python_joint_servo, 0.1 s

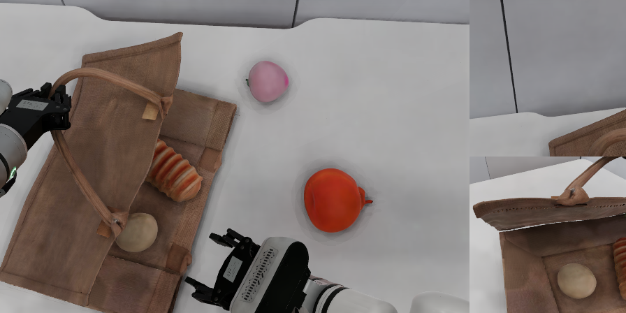R joints 30 97 -150 -107 21 35 23, 274 53 127, 33 67 -67, 90 -44 -1, 58. L joints -71 -58 21 -104 -159 -43 204, 475 264 192, 75 -13 -65, -15 -99 2, 12. Camera 161 17 932, 30 1 -95, 3 -100 0
right.servo_j([0.528, 1.690, -2.623, -1.867, 0.369, 0.614, 0.393])
right.gripper.move(0.058)
left.servo_j([-1.231, -1.006, 0.372, -1.820, -2.771, -0.742, 3.566])
left.gripper.move(0.012)

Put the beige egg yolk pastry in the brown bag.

right.gripper.move(0.059)
left.servo_j([-1.191, -1.084, 0.357, -1.783, -2.762, -0.772, 3.551])
left.gripper.move(0.000)
